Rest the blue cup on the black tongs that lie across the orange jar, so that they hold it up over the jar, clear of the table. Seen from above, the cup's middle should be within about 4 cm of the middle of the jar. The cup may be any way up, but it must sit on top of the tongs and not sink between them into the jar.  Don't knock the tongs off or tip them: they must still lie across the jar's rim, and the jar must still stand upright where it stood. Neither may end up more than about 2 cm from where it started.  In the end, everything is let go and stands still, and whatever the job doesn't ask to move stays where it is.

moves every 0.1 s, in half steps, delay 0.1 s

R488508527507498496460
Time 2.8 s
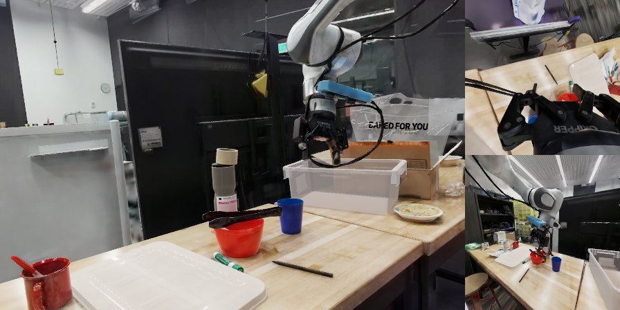C506 R552533432488592462409475468088e597432351

R475516552515498493460
R465524574520498489460
R459530587521496487471
R458534596522496484481
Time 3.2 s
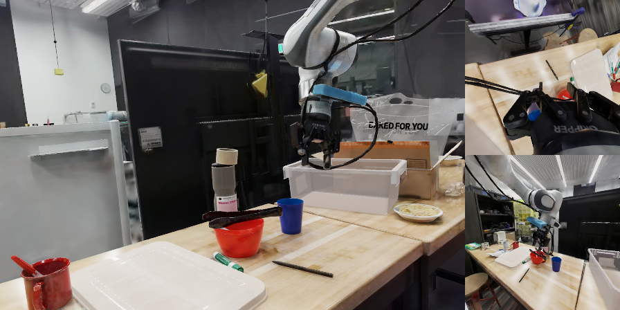C506 R549535438489594468409477466059e595432353

R460534595522496484491
R460536597524498484500
R460538597524498484500
R462538595524498484500
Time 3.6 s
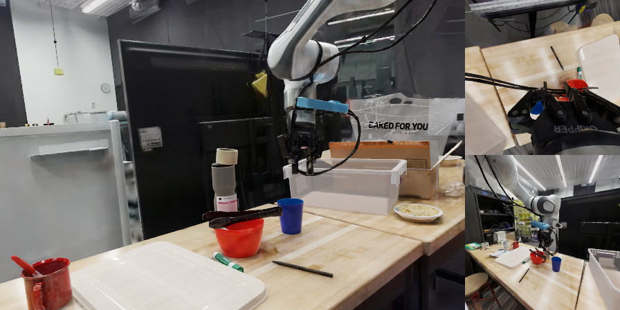C506 R543541451495598479409487462045e589434361

R461542593524498484500
R463546592524498484500
R465546587522498484500
R474534568517498488500
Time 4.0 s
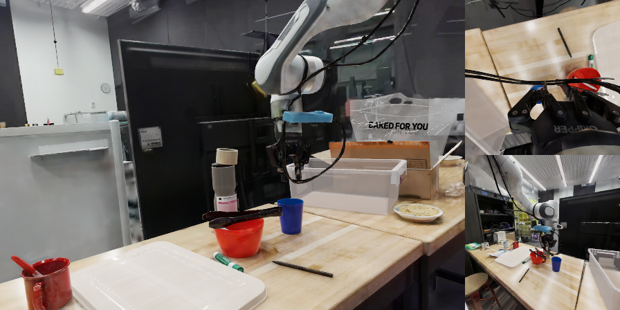C506 R538547462502599490409497459045e583437367

R477530558516500491500
R481526551516500491500
R483524545514500491500
R486522540514500491500
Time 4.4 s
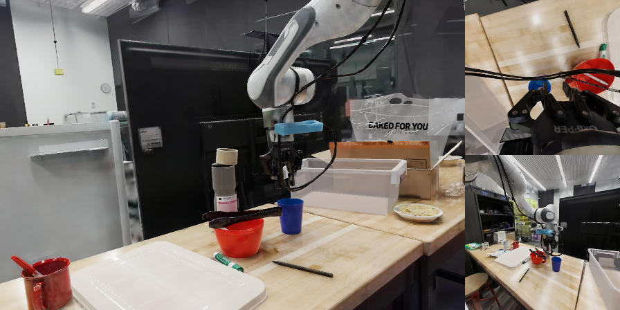C506 R535553468505600496409503458045e579439372

R487518536512500492500
R487516532511500494500
R488512529509500495500
R490510528509500495500
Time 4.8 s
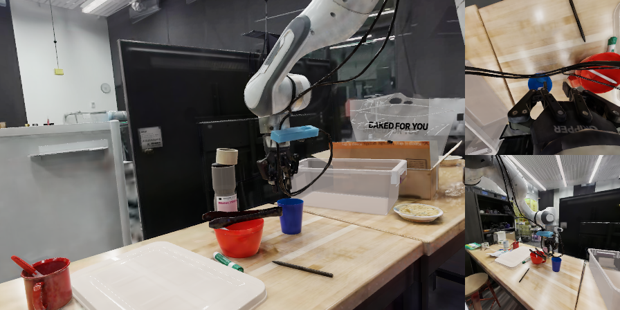C506 R534555471507600499409506458045e577440374

R490510528509500495500
R490510527509500495500
R492506521507500496500
R494502519507500496500
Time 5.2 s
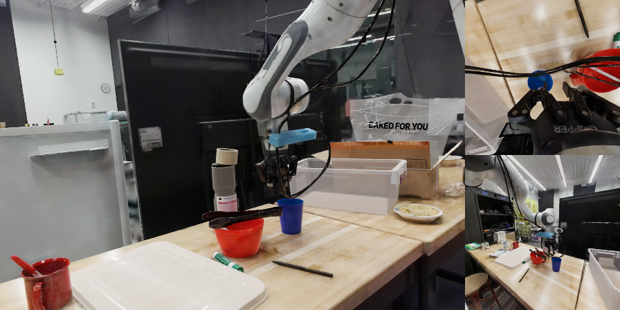C506 R533557473508600502410508458045e575441375

R495498516505502496500
R497496516505502496500
R496496514
R498498513
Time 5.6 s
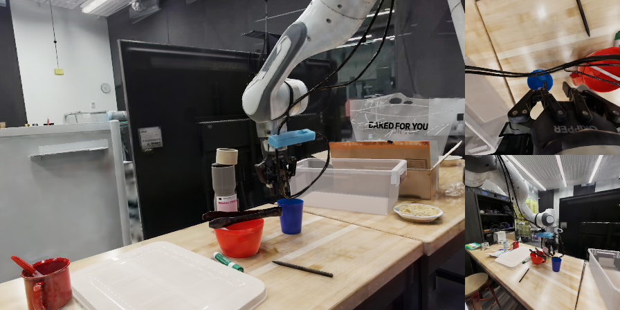C506 R533558474508600502410509458045e575441375

R498498513
R497498511
R497498511
R498498513
R498498513
R498498513
R498498513
R498498513
R497498511
R496498508
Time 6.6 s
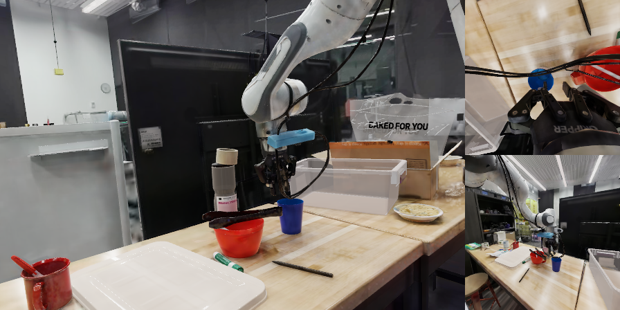C506 R533557474509600503410510458045e575442376

R497500505
hold
hold
hold
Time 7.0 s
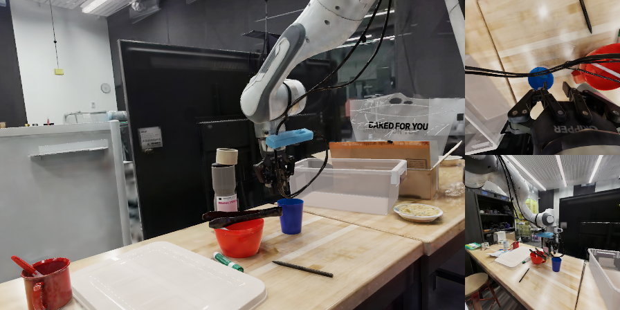C506 R532557475510599504410511459045e574442376

hold
R500524500
R501544502
R501558502
R502562499
R501556497
